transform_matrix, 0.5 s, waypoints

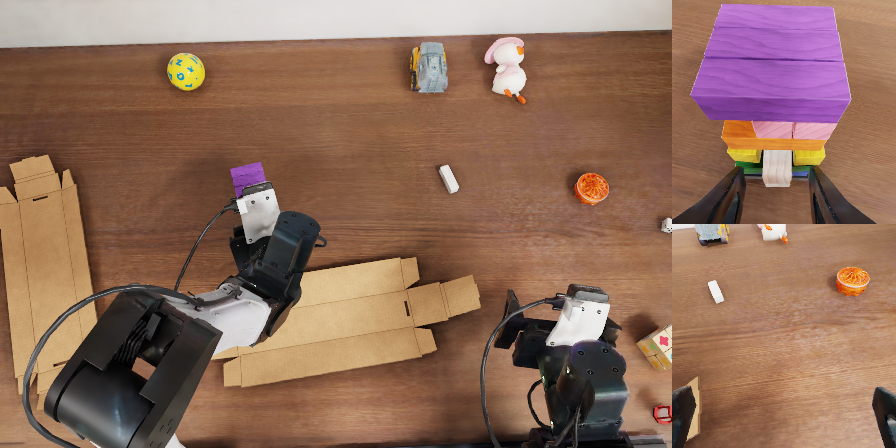R 212 -267 116, 88 -11 -47, -15 -99 -4, 100. L 379 136 51, 80 22 -55, 26 -96 1, 38. Camera 33 30 896, 37 -1 -93, -3 -100 0
right matrix: 0.460 -0.149 0.875 0.212 -0.108 -0.988 -0.112 -0.267 0.881 -0.043 -0.471 0.116; gripper: 0.100
left matrix: 0.533 0.264 0.804 0.379 0.151 -0.964 0.217 0.136 0.832 0.005 -0.554 0.051; gripper: 0.038

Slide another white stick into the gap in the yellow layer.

right matrix: 0.459 -0.150 0.876 0.212 -0.109 -0.988 -0.112 -0.267 0.882 -0.044 -0.470 0.117
left matrix: 0.525 0.270 0.807 0.370 0.157 -0.963 0.220 0.134 0.837 0.011 -0.548 0.051
